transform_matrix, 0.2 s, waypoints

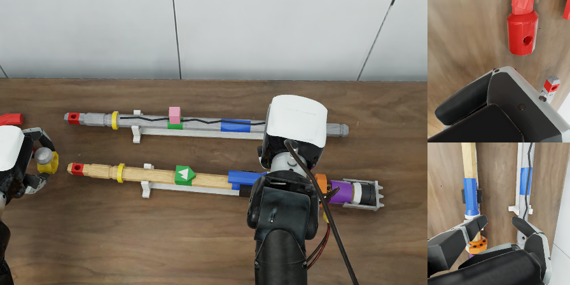R 530 -76 107, 15 6 -99, 99 -6 15, 37, tips -5 128 181, -7 183 178, -16 123 109, -30 128 112, -51 130 118. L 514 296 50, 19 -38 -90, 97 -8 23, 35, tips 48 133 168, 45 187 164, 39 129 100, 54 130 101, 76 130 103. Camera 150 8 844, 46 0 -89, 1 -100 0
right matrix: 0.050 0.987 0.152 0.530 0.997 -0.059 0.056 -0.076 0.065 0.148 -0.987 0.107; gripper: 0.037; thumb: -0.005 0.128 0.181; index: -0.007 0.183 0.178; middle: -0.016 0.123 0.109; ring: -0.030 0.128 0.112; little: -0.051 0.130 0.118
left matrix: 0.163 0.969 0.187 0.514 0.920 -0.081 -0.384 0.296 -0.357 0.235 -0.904 0.050; gripper: 0.035; thumb: 0.048 0.133 0.168; index: 0.045 0.187 0.164; middle: 0.039 0.129 0.100; ring: 0.054 0.130 0.101; little: 0.076 0.130 0.103

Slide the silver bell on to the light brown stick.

right matrix: 0.067 0.986 0.154 0.505 0.997 -0.070 0.019 -0.109 0.030 0.153 -0.988 0.098; gripper: 0.044; middle: -0.016 0.124 0.109
left matrix: 0.159 0.968 0.193 0.514 0.921 -0.074 -0.383 0.298 -0.356 0.238 -0.903 0.050; gripper: 0.000; thumb: 0.049 0.133 0.169
